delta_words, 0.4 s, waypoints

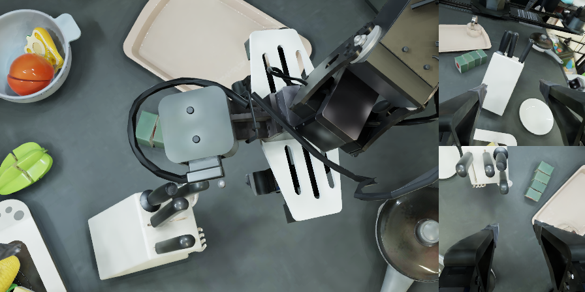R 27 533 114, -38 93 -3, -20 -4 98, 40. L -176 546 -5, 80 35 48, 58 -26 -77, 62. Camera 738, 0 98 22, 100 0 0

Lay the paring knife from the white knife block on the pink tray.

R left 24 down 18 near 13 tipnear 1 ccw 3 tipright 3 close 1 L open 1
